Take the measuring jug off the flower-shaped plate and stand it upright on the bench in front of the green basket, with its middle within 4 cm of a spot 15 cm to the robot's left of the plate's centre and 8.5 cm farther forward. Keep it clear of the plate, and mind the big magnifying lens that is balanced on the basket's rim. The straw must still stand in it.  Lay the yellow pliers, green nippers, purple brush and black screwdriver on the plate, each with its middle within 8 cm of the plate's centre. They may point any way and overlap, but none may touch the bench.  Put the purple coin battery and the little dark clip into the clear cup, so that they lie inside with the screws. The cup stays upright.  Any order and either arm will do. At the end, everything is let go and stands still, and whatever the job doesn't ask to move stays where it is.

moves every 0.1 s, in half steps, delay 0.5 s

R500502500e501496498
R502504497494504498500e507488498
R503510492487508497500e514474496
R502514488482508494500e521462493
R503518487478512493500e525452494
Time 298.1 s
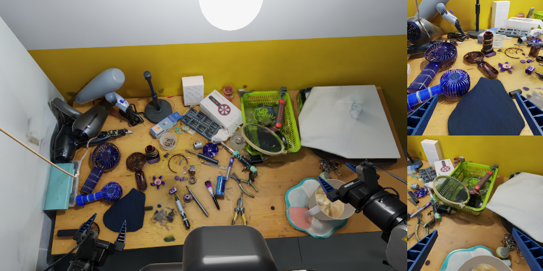C565 R608721321466555576591499542101e620717217 L427756288520529594598500479101e447720169

R501522486475514490500e527442496
R499526482473516489500e527434498
R497530478472518488500e526428503
R495534478473518486500e524424509
R493536477473516486500e520424513
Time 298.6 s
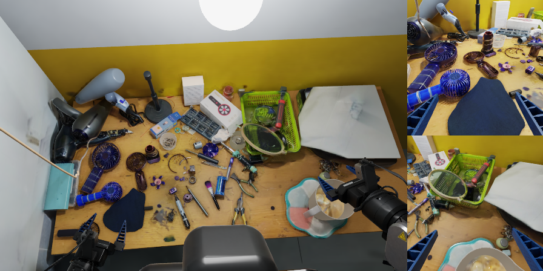C565 R609723320472563572593501536101e623712216 L427756288520529594598500479101e447720169

R490538474474516487500e517424521
R488538473477516487500e511428524
R484540472480514487500e508434529
R484538472482512488500e505440532
R484536472483510489500e501448534
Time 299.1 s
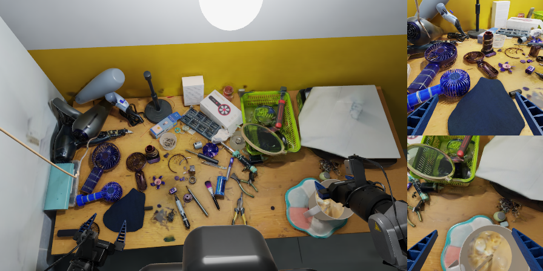C565 R608729315490581558598499518101e629695217 L427756288520529594598500479101e447720169

R486534476486510492500e500458533
R487528477489506494500e499468527
R489522481492504494500e498476519
R493512489495502496500e499486514
R497506495e499494504
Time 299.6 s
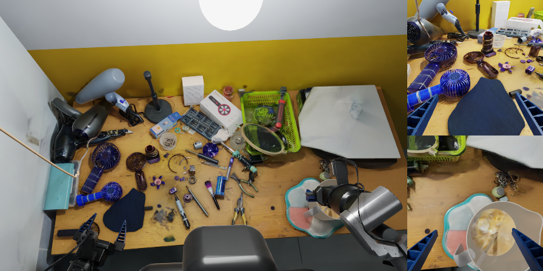C565 R605738309506590543600491504101e632678223 L427756288520529594598500479101e447720169

hold
hold
hold
hold
R502522507500502500461
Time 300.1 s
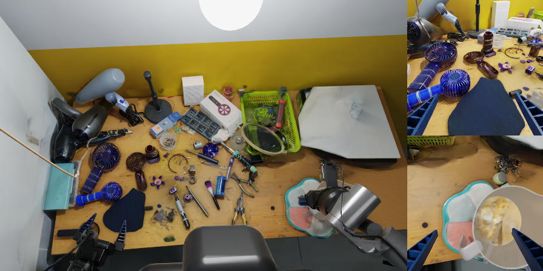C565 R603743305513592537599487499101e632671229 L427756288520529594598500479101e447720169

R506544512500504500461
R508536503497504500475
R507530501497504500460
R507532508500504500461
R506534505498502499475
R506522502498502499493
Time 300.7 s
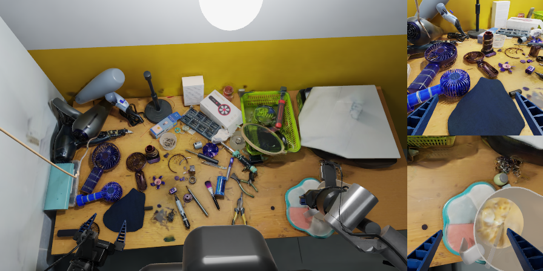C565 R603746306513592537599487499078e631670230 L427756288520529594598500479101e447720169

R504510498498502499475
R503504500498500499476
R503502500500500500490
hold
hold
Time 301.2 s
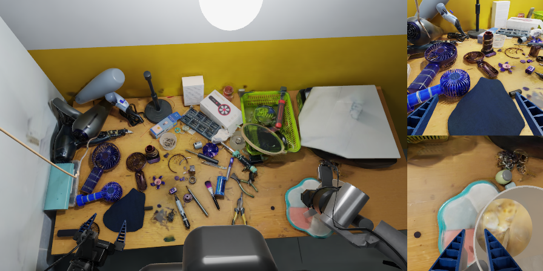C565 R604754308513592536599487496025e631668235 L427756288520529594598500479101e447720169

hold
R500482497
R500462497
R499468507
R500482513
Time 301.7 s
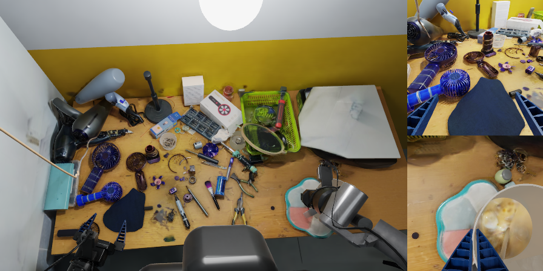C565 R604754308514592536599487496004e631667235 L427756288520529594598500479101e447720169

R501494506
R501494506
R501494506
R501494506
R501494506
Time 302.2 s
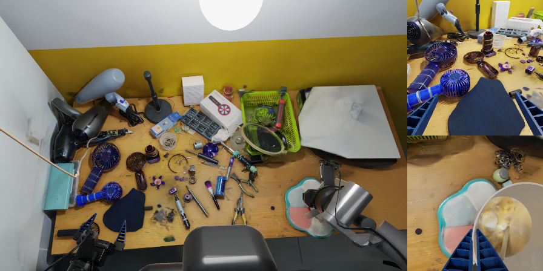C565 R604751307514593535599487495004e631668233 L427756288520529594598500479101e447720169

R501496506
R500496503
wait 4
Re500500503
R498498503500496500497e500504503
R493498505500494500497e502510501
R488496506500492500497e503518502
R484494508502488501497e503524502
R476494511500486503497e503528505
R469496514500484503497e503532512
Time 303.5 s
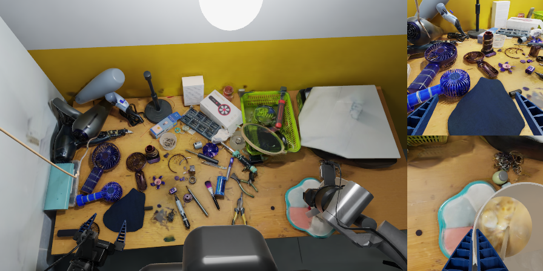C565 R604750308514592536599487496004e631669233 L427756288520529594598500479101e447720169

R462492519503480502497e502534517
R457490519503476502497e499536520
R449492519502472501497e499536527
R444492519502472501497e497534533
R441488520502470501497e494530536
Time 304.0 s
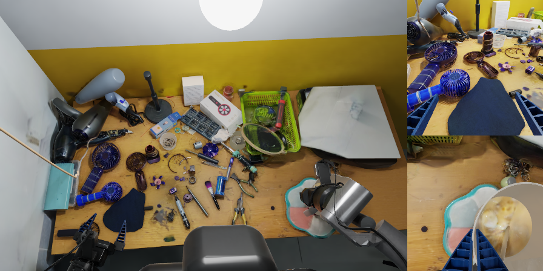C565 R600749309509593537599487507004e632674234 L427756288520529594598500479101e447720169

R442488518502470501497e493524538
R446488516503472500497e491520537
R453488514502476497497e493516535
R460490512501480498497e492510532
R468490508503484500497e493506522
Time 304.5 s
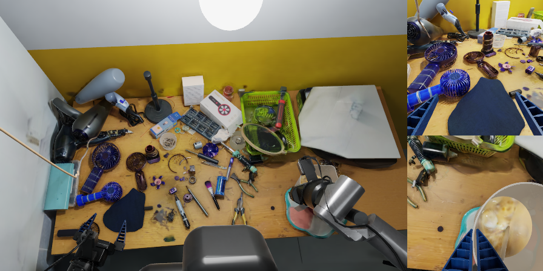C565 R588747313500592538595488530004e632683240 L427756288520529594598500479101e447720169

R483496505501490498497e496504512
R493500502e498502506
hold
hold
hold
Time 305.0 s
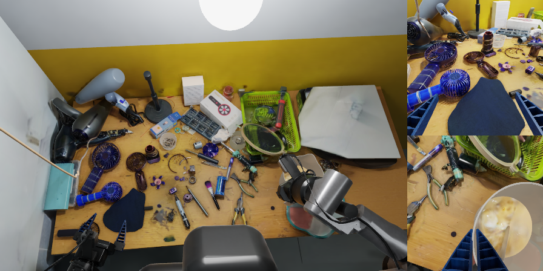C565 R576744316492592539585486550004e630687249 L427756288520529594598500479101e447720169

hold
hold
hold
R497502500e500498500
R485506503502498501497e498498509
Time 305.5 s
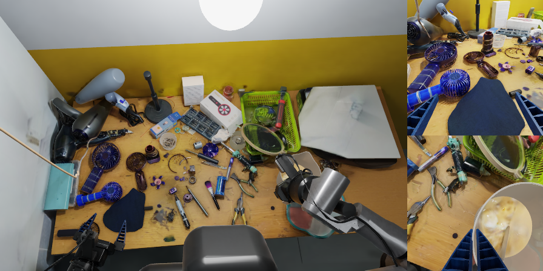C565 R575744317492592539583485553004e629687251 L427756288520529594598500479101e447720169

R469510504500494503497e495494519
R459514503499490502497e490490528
R458516505500488500497e490486533
R459516506501490498497e488484534
R466516504501492498497e488482531
R472512503501492498497e490482525
R482510501500494497497e491484521
R490506500e494490513
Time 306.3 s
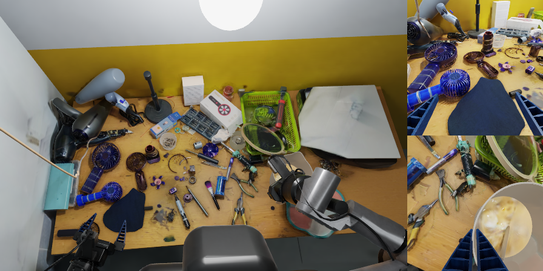C565 R568747317489592538581487557004e628686255 L427756288520529594598500479101e447720169

Re499494504
hold
hold
hold
hold
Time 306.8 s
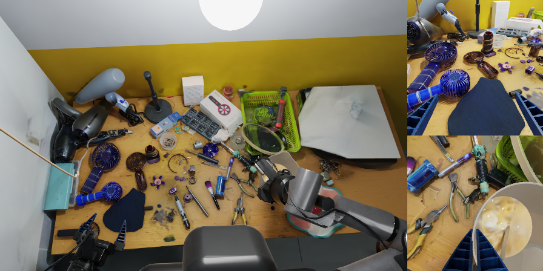C565 R561751318487592537577486562004e625683261 L427756288520529594598500479101e447720169

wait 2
R500514503501500498497
R502526504
R500526497
R499518494
R497508498
R497504498e499492504
R500504497500500500526e499490504
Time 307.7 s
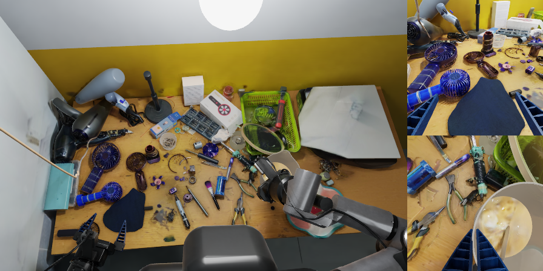C565 R561752319488592539577484562004e625683262 L427756288520529594598500479101e447720169

R501500498501498498526
R499504494498498499518
R498504493
R499504494
R498506493
